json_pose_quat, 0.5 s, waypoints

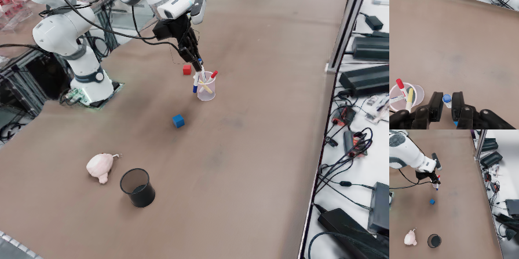R 551 16 266, 32 10 -94, 31 -95 0, 12. Camera 902 -625 751, -36 57 -74, 90 43 -11
{"arm": {"position": [0.551, 0.016, 0.266], "rotation": [0.026, -0.974, -0.153, -0.166], "gripper": 0.012}}

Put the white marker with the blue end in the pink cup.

{"arm": {"position": [0.534, 0.132, 0.278], "rotation": [0.060, -0.942, -0.244, -0.223], "gripper": 0.000}}
